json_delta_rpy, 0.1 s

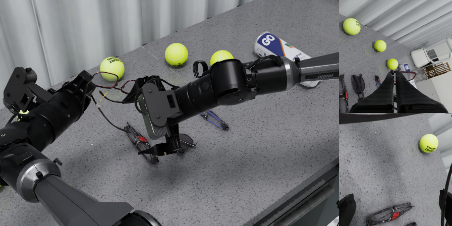R 331 74 153, 63 40 -66, 77 -26 58, 100. L 396 137 239, 53 -82 -22, -32 -44 84, 2. Camera -174 404 724, 58 -47 -67, -63 -78 0

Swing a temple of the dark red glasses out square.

{"right": {"position": {"x": -2.0, "y": -3.2, "z": -1.4}, "rotation": {"roll": -0.3, "pitch": 0.2, "yaw": 0.2}}, "left": {"position": {"x": -0.1, "y": 0.1, "z": 0.3}, "grip": 0.00}}
